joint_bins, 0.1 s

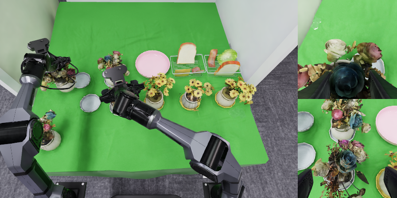R joints 58 118 -111 -36 57 50, 384 83 258, 68 20 -70, 30 -95 3, 84. L joints 7 117 -104 12 46 -22, 541 396 213, 57 23 -79, 36 -93 -1, 43. Camera 12 -13 855, 47 -2 -88, -3 -100 1

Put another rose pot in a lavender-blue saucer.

128 128 128 128 128 128 218 125 137 112 126 135 131 0
